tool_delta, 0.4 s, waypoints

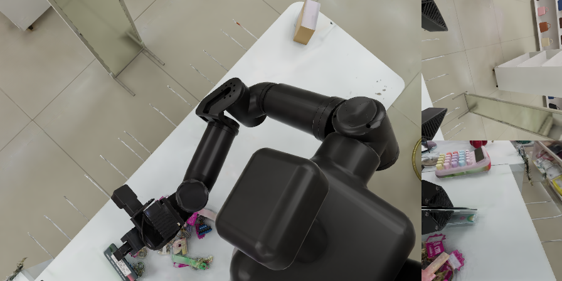R -258 955 -168, -56 69 -46, 53 72 44, 3. L -413 754 -206, -42 58 69, 86 1 51, 103. Camera 1007, 0 99 16, 100 0 0

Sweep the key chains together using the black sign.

R497523470486503504497
